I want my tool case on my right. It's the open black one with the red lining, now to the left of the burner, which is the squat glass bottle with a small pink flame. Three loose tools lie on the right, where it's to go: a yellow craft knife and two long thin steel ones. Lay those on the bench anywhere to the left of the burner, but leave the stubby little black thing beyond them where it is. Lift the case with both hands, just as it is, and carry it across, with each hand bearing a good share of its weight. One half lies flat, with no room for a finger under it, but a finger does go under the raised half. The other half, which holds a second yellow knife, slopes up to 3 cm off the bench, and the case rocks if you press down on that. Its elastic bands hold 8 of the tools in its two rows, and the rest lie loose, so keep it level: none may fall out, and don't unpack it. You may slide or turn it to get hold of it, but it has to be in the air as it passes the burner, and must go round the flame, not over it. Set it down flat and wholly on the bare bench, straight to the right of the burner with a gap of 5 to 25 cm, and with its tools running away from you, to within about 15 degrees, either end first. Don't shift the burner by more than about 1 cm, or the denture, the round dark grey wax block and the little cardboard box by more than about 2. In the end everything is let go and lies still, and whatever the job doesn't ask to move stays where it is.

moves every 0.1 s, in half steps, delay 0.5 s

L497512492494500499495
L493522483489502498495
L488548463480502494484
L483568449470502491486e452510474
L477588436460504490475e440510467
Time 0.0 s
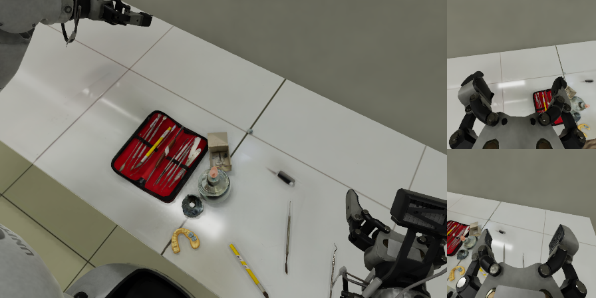C562 R564615290528526592596500471121e493642194 L452611392552557564577501436120e371625314

L469594434460504493482
L471598430458504491473
L473598429457504490481e445510450
L473598429457502490473e440502456
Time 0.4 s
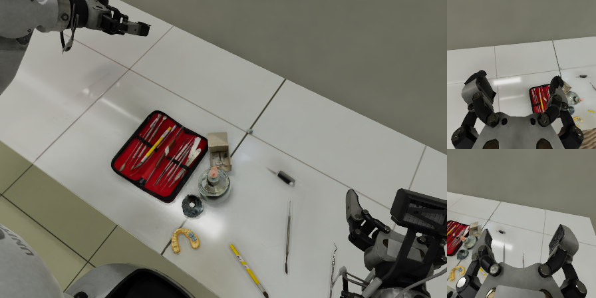C562 R564615290528526592596500471121e493642194 L451618386555561556576491435109e369627310

L466598434460502493482
L471596433458504491476
L473592437458502491485e463498462
L474586438460502490483e459492474
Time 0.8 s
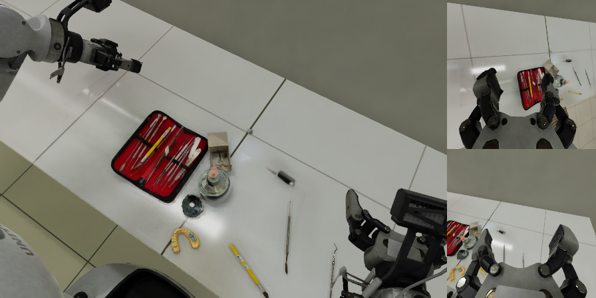C562 R564615290528526592596500471121e493642194 L447634374561570538572470438083e361630303

L473582441462504494490
L480560455471502495494
L487538473478502495500
L495516489489500498500e481488508
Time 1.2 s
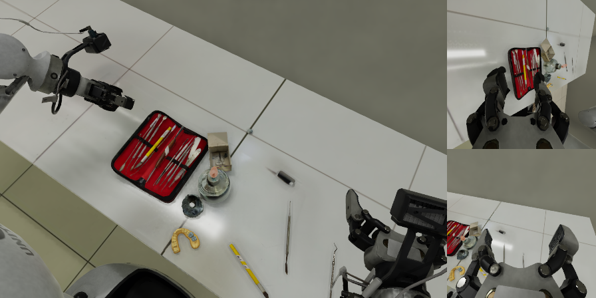C562 R564615290528526592596500471121e493642194 L443654357569572511566444450048e352631293

L497508499e481486510
L496504498
hold
hold
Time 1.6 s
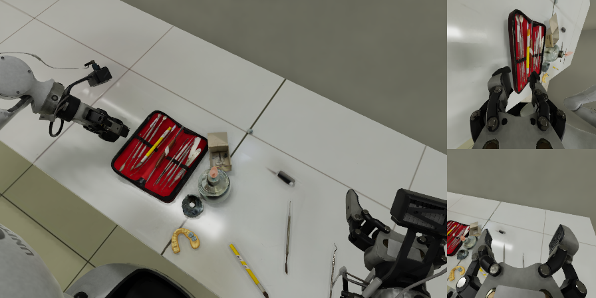C562 R564615290528526592596500471121e493642194 L439668347573568492562430463035e347630288

hold
hold
L503512501
L508526502502502499500
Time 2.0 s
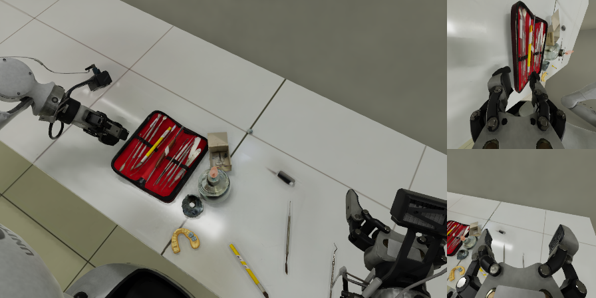C562 R564615290528526592596500471121e493642194 L438669346573568490561429465035e345629289

L514530500500502500495
L519526500500502500495e501496516
L519520500500500500494e497494517
L513518498501500502494
L511508498500500500494
L504502499500502500494
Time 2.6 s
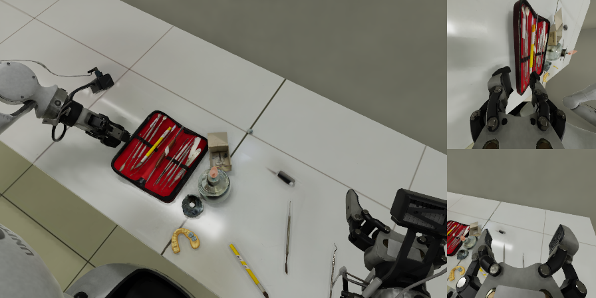C562 R564615290528526592596500471121e493642194 L439672346573568490561429465034e346629289

L501500502500500500494
L501498502500500500494
L500498500500500500494
L500500500500500500494
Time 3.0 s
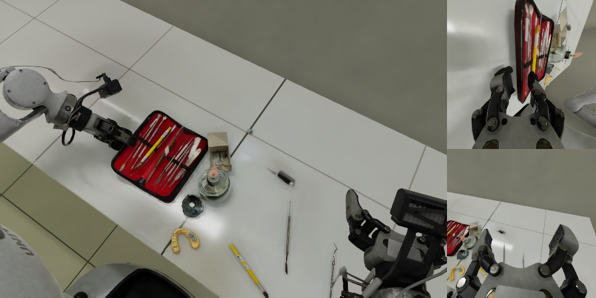C562 R564615290528526592596500471121e493642194 L442676346573568490561429465027e346629291

L500500500500500500494
L500500500500500500494
L500500500500500500495
L500500500500500500495
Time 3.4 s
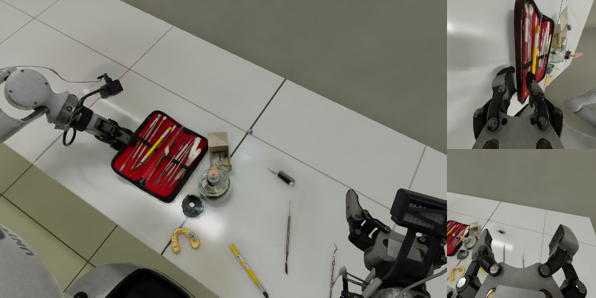C562 R564615290528526592596500471121e493642194 L442676346573568490561429465019e346629291

L500500500500500500495
L501500502500500500495
L501500502500500500507
hold
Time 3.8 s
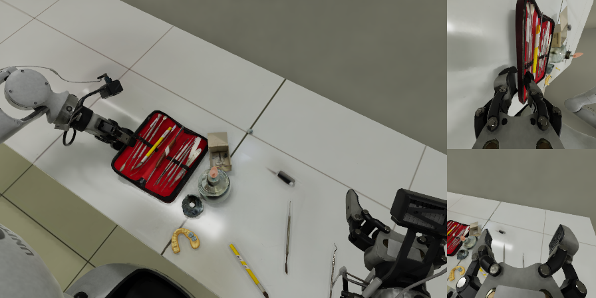C562 R564615290528526592596500471121e493642194 L442676345573568490561429465013e346629291

hold
hold
L493500504
L488500508
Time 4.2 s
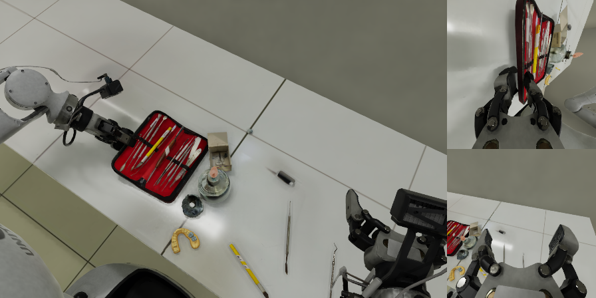C562 R564615290528526592596500471121e493642194 L442676345573568490561429465013e346629291

L475500516500502500500
L463500524
L451500535
L443498540500502500500e472472526
L439500545e469468533
